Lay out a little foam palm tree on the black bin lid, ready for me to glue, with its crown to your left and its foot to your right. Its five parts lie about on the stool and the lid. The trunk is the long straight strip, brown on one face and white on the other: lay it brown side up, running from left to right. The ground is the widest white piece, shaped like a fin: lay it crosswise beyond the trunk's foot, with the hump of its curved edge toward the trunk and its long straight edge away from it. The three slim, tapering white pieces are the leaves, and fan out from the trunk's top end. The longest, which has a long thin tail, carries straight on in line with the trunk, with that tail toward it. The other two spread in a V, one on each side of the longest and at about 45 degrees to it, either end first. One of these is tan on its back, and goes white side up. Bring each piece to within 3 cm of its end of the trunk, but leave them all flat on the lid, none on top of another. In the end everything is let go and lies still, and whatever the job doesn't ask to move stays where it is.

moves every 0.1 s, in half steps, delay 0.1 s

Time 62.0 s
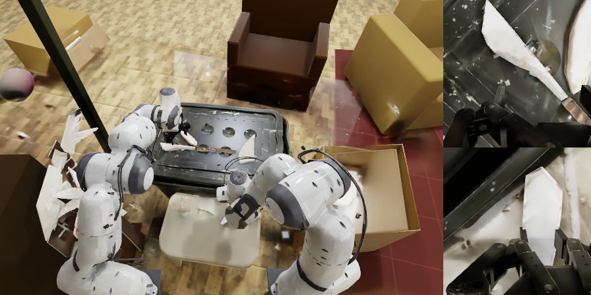C555 R510802363501600500571499430036e548641315 L437775449499600499573501568087e417663340

R492426498 L477488479500498498500
R488424503 L475486477500496498500
R486444505 L481492481
R477456517 L481490479500498500500
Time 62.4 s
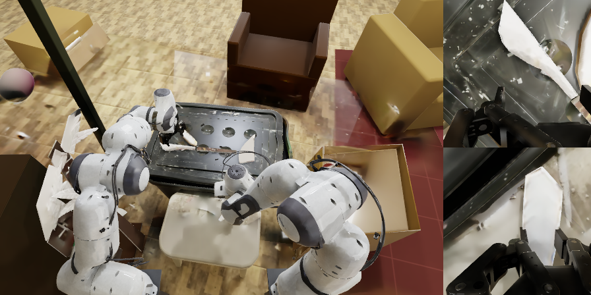C555 R507788363501600500571500429036e552636305 L432772445500600499572501569087e415658337

R466462530 L477486475500496500500
R473474525 L481490483
R473484527 L481490481
R464492534500502502490 L479490479500498500500
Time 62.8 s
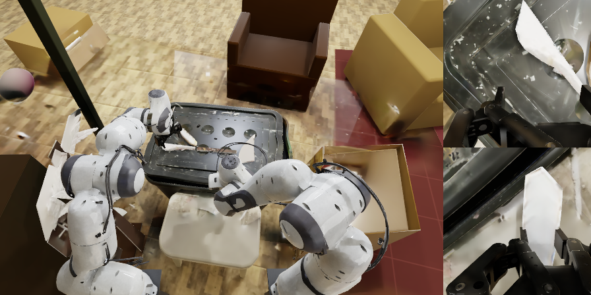C555 R502782369501600500571499430036e552636304 L428770441500600499571501570087e413653333

R449490551 L470484470502496500500
R451494550 L470480470502494498500
R453498550498502498490 L472486470
R453500550 L471486472500496500500
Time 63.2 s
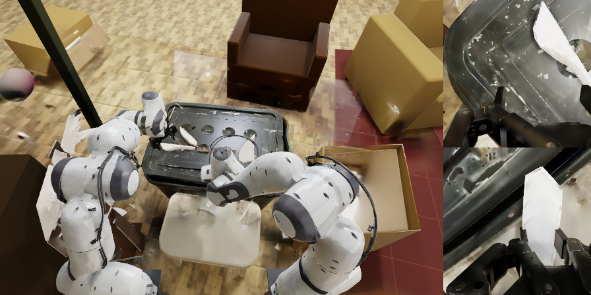C555 R493781378500600500570500429036e549639310 L422767436500600500569500572087e412649328

R453498552 L471484472
R453498552 L472484470500496500500
R453498552500502500490 L470484470
R453498550 L469486472500496500500
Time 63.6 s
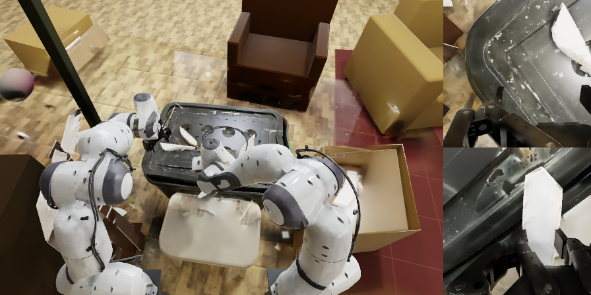C555 R483781389500600500569500428036e545644318 L416763430500600499567501574087e409645323

R453500550 L471484472500496500500
R453498552 L472484470500494500500
R451498552 L470484470
R453496550500502498490 L472484470502496498500
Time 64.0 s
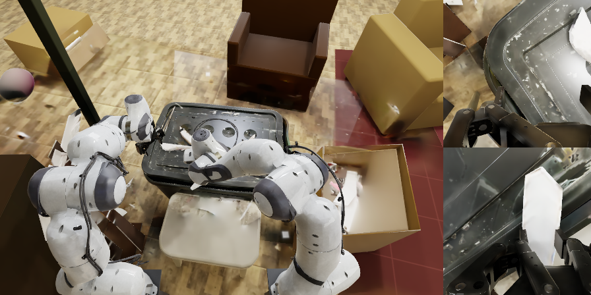C555 R473782399500600500569500428036e540651326 L410760424500600499565501576087e407641317

R453496550 L471486472
R451496552 L471486472500496500500
R451498552 L471484472
R453498552498502500490 L471484472500496500500
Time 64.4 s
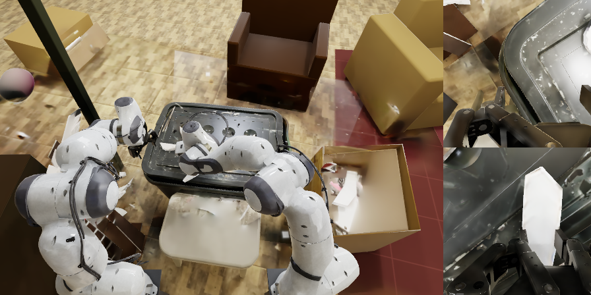C555 R462782411501600501568500427036e534662333 L403757417500600500563500578087e405637311

R453498552 L470482470500496500500
R451498552 L470484470500496500500
R451504552 L472484470500496500500
R451508552500502500490 L470484470
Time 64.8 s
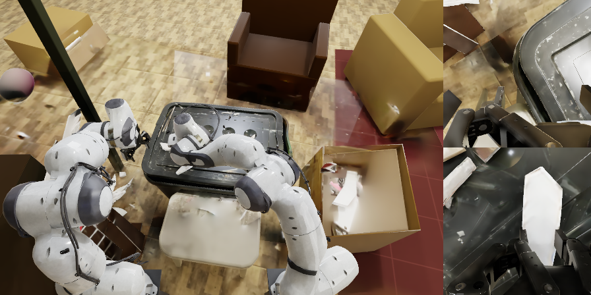C555 R452783422501600500568500426036e528675338 L397753411500600500560500580087e404635305

R462524544 L470484470500496500500
R472532531 L473486475
R483524517 L483492483
R491514510 L483492483500498500500
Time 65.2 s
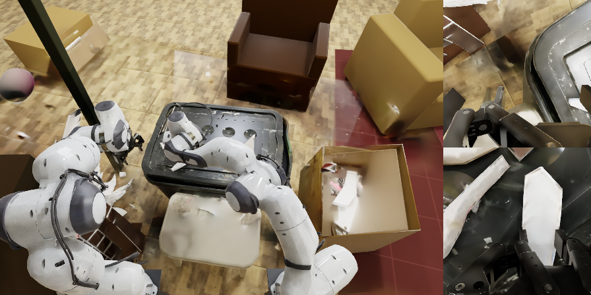C555 R446789428501600500567500425036e523688341 L392751407500600500558500581087e403633300

R498510502 L481490481
R500516500 L479488481500496500500
R498508502 L489492489
R498498502500498502519 L492496492
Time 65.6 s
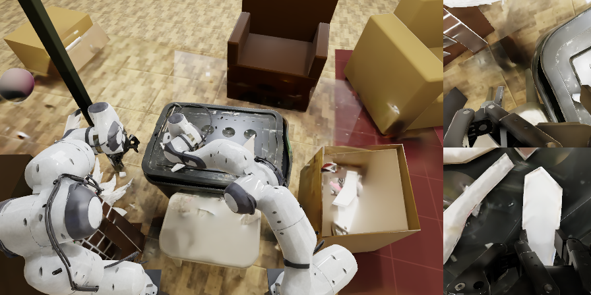C555 R446792429501600500567500426036e522692342 L388749403501600500557499582087e402632296

R500498500500498500519 L492496492
R500498500500500500519 L489494489
R500498500500500502513 L489494489
R498496500 L489494489
